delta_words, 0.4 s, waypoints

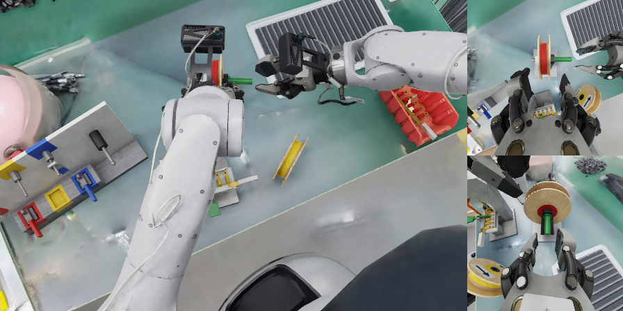R 54 747 358, -93 38 1, 1 0 100, 35. L -34 689 312, 1 80 60, 100 0 -2, 54. Camera 891, 0 97 25, 100 0 0

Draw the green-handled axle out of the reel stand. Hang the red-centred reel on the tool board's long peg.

R right 1 tipaway 0 close 1 L left 4 down 14 away 6 tipaway 0 open 1
